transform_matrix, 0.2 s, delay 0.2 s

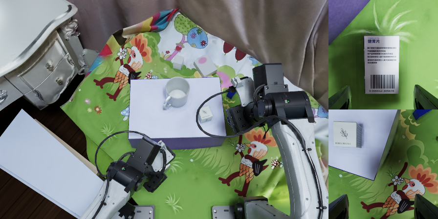R 258 -164 240, 31 11 -94, 33 -94 0, 65. L 143 92 68, 24 -25 -94, -73 -68 -1, 64. Camera -33 51 928, 42 0 -91, -1 -100 -1
right matrix: 0.889 0.335 0.311 0.258 0.315 -0.942 0.112 -0.164 0.331 -0.002 -0.944 0.240; gripper: 0.065
left matrix: 0.637 -0.733 0.239 0.143 -0.690 -0.680 -0.247 0.092 0.344 -0.007 -0.939 0.068; gripper: 0.064

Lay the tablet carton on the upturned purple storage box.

right matrix: 0.890 0.334 0.311 0.258 0.315 -0.942 0.111 -0.164 0.330 -0.001 -0.944 0.240; gripper: 0.066
left matrix: 0.627 -0.746 0.223 0.152 -0.705 -0.666 -0.246 0.085 0.332 -0.003 -0.943 0.027; gripper: 0.058
